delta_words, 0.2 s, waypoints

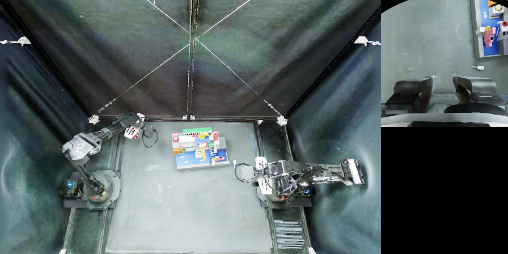R 300 967 208, -29 96 2, -2 -2 100, 25. L -303 1159 533, -23 97 12, 42 -1 91, 39. Camera 1219, 3 90 43, 100 -3 0

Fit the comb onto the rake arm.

R left 1 up 1 near 2 tipnear 1 open 1 L left 4 down 2 near 2 tipnear 1 tipleft 1 open 1
